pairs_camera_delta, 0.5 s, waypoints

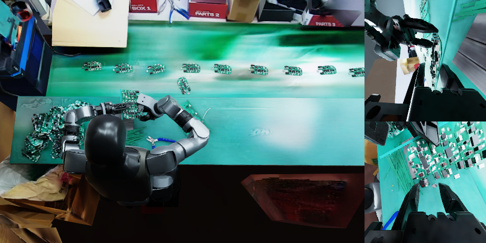R -166 -25 1378, -67 23 71, 26 -82 51, 37. L -227 -55 1365, 89 -16 43, -35 36 87, 26. Camera 1360, 0 -30 -95

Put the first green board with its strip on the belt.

R: position x=+0 y=+0 z=+0 rotation rx=-0.3 ry=+0.2 rz=+0.1 grip=-37 | L: position x=-4 y=-19 z=+14 rotation rx=-0.9 ry=+0.1 rz=+0.3 grip=-9
